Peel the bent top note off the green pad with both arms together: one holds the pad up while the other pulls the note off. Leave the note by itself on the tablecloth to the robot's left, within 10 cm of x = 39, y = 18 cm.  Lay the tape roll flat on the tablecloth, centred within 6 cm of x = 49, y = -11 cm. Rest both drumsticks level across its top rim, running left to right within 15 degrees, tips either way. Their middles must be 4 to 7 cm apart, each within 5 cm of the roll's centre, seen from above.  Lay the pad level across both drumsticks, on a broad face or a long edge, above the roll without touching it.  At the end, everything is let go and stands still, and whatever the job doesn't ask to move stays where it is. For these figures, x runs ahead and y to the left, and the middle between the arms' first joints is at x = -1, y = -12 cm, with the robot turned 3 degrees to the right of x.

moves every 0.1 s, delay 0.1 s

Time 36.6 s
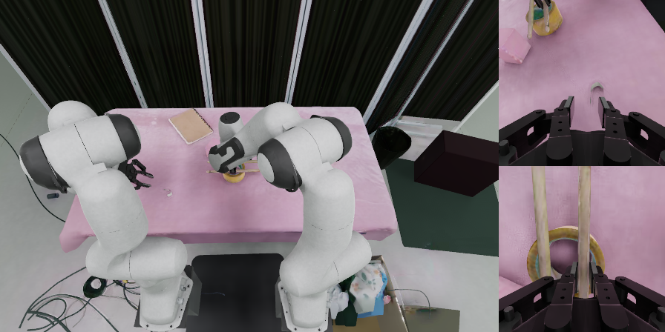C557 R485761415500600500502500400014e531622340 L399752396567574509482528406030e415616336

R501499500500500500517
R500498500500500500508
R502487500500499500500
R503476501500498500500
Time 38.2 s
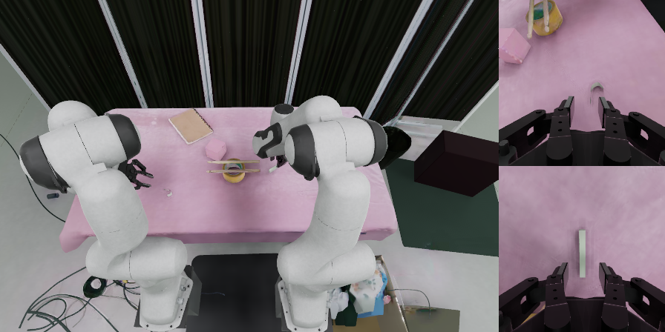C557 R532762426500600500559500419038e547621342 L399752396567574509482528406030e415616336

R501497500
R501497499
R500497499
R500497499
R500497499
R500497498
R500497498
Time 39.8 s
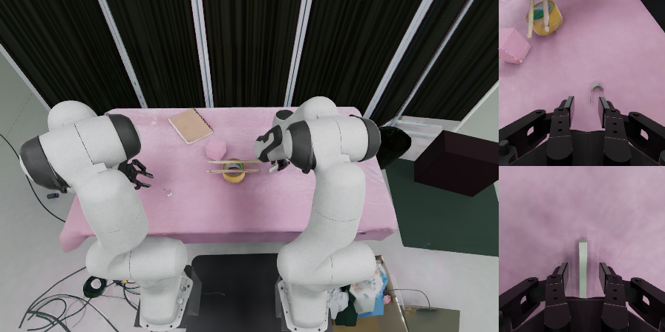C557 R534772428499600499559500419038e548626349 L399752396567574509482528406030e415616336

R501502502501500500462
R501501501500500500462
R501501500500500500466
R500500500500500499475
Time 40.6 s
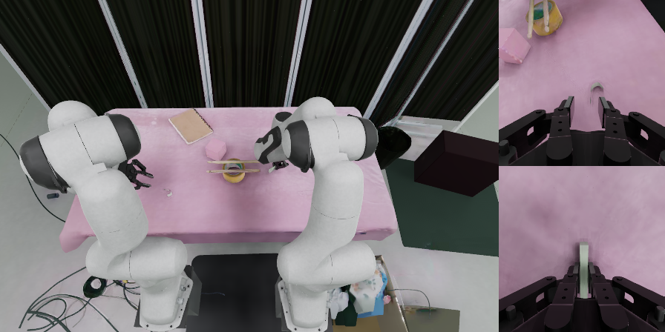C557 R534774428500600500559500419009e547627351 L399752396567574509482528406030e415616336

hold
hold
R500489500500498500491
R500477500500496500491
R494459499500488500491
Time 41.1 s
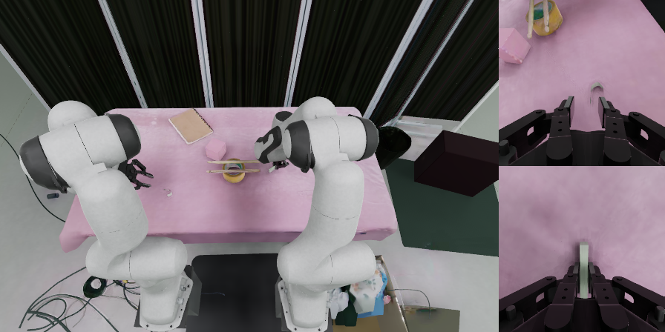C557 R534772429500600500560500420009e548626349 L399752396567574509482528406030e415616336

R488451496500480500491
R470455494500475500491
R458463492499473500491
R445480492499474500491
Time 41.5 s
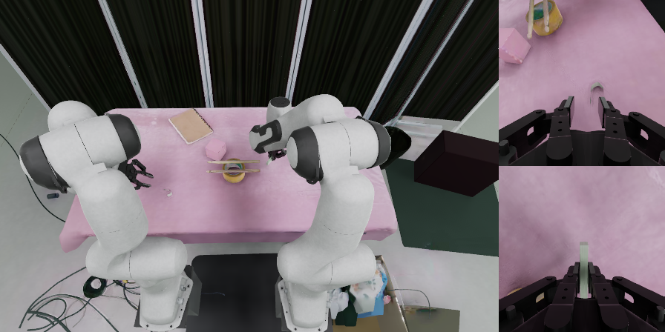C557 R528755428500600500579500439009e548619339 L399752396567574509482528406030e415616336

R443490493500476500491
R442499494500476500491
R443503494500475500491
R450507496500479500491
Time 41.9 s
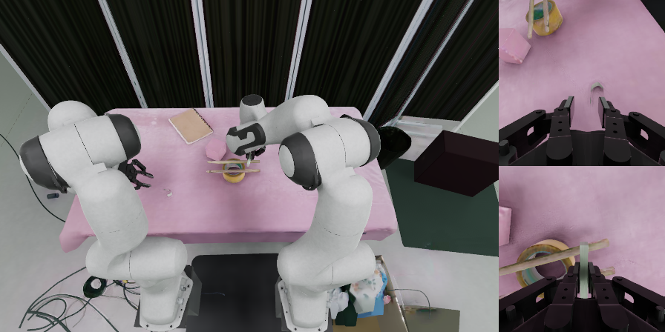C557 R500749424500600500598500479009e542618337 L399752396567574509482528406030e415616336

R457510496500483500491
R476515499500489499491
R489518502500495499491
R500515503
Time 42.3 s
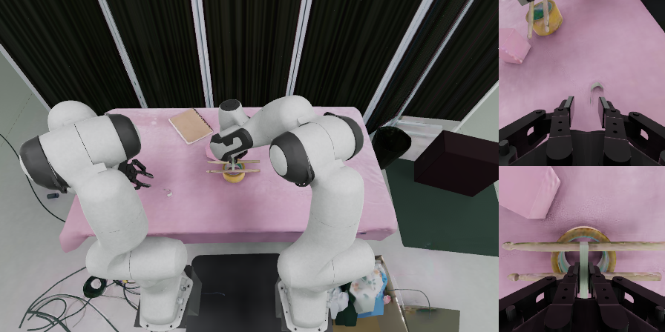C557 R485754422500600499600500501009e538622342 L399752396567574509482528406030e415616336

R500509502
hold
hold
hold
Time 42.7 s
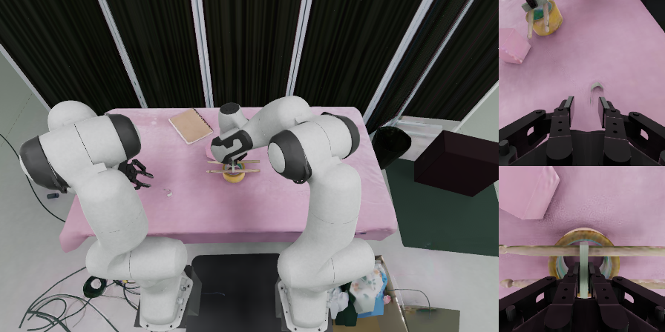C557 R484757422500600499600500502009e537624345 L399752396567574509482528406030e415616336

hold
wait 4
R500499500500500500519
R500499500500500500519
R500499500500500500519
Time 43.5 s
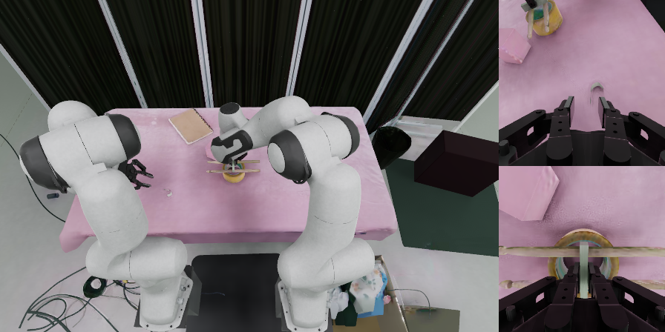C557 R485757422500600500600500502014e537624345 L399752396567574509482528406030e415616336

R501500499500500500510
R501490499
R500480499
R500466499499500500506
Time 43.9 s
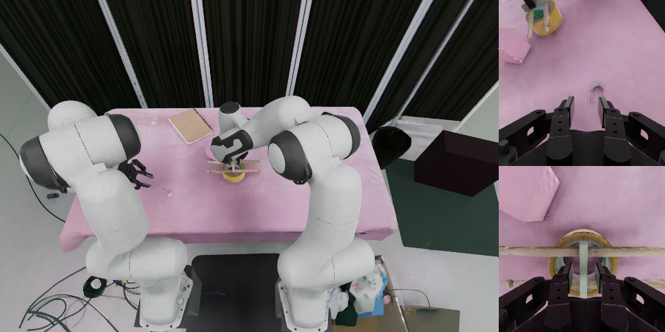C557 R485756423500600500600500502028e537624344 L399752396567574509482528406030e415616336

R500460498499500501506
R501466499499500501506
R501475498
R499491498
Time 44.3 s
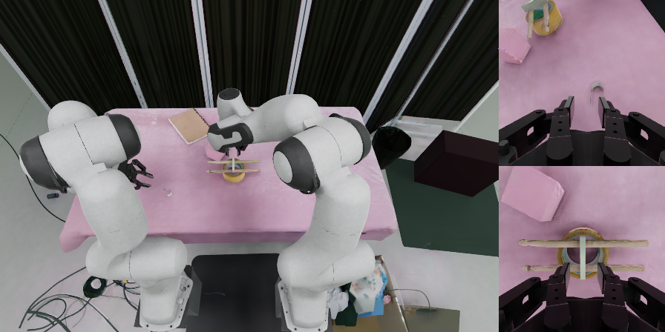C557 R485740423500600500600500502035e539618335 L399752396567574509482528406030e415616336

R499498499
hold
hold
hold
hold
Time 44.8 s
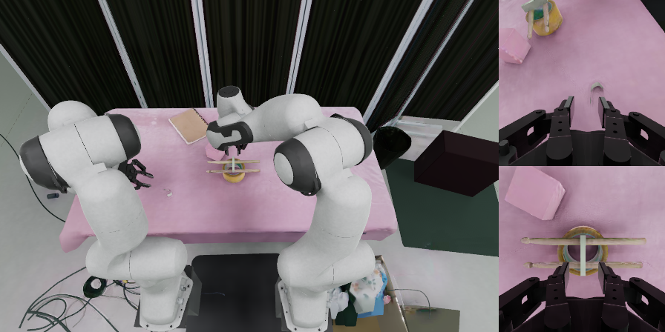C557 R485738422500600500600500502036e539617334 L399752396567574509482528406030e415616336

hold
hold
hold
hold
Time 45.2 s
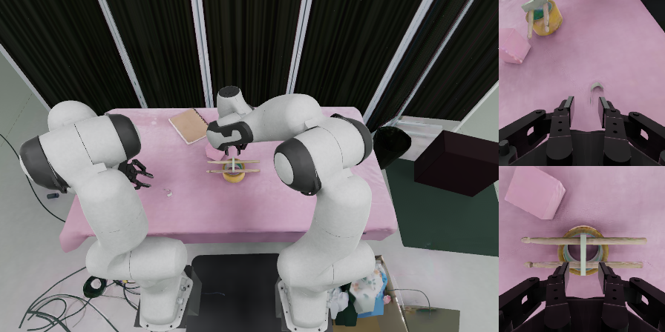C557 R485739422500600500600500502036e539617334 L399752396567574509482528406030e415616336

hold
hold
hold
hold
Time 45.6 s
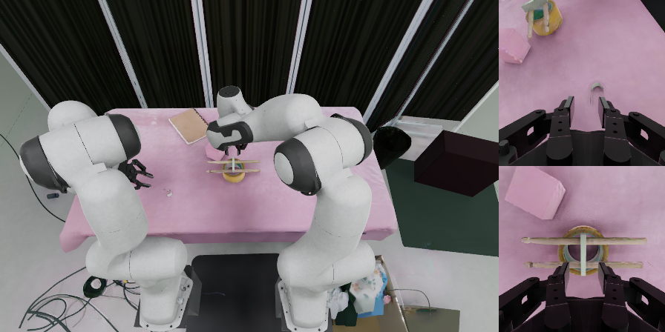C557 R485739422500600500600500502036e539617335 L399752396567574509482528406030e415616336

hold
hold
hold
hold
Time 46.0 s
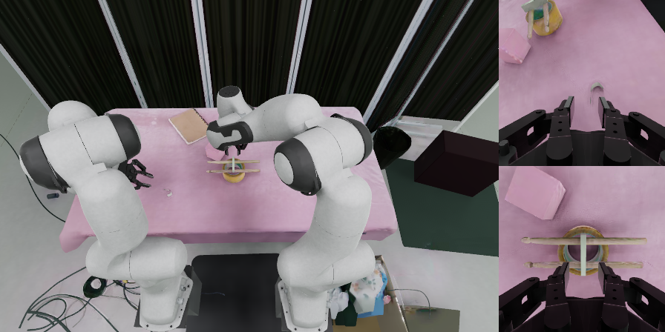C557 R485739422500600500600500502036e539617335 L399752396567574509482528406030e415616336

done
